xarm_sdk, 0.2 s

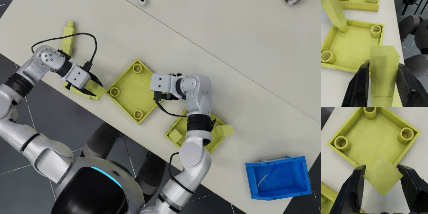R 317 36 114, -27 51 -82, 88 47 -1, 42. L 203 197 126, -1 -80 -61, -100 0 2, 31. Camera 228 -22 1043, 4 3 -100, 55 -83 0
right.set_servo_cartesian([317.0, 35.9, 114.2, -179.6, -35.4, 117.7])
right.set_gripper_position(431)
left.set_servo_cartesian([203.5, 197.3, 125.8, 177.8, -52.7, -88.0])
left.set_gripper_position(318)

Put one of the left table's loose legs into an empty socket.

right.set_servo_cartesian([316.2, 35.4, 109.5, -179.2, -35.0, 117.3])
right.set_gripper_position(0)
left.set_servo_cartesian([209.3, 165.7, 143.1, 179.6, -61.1, -89.5])
left.set_gripper_position(0)
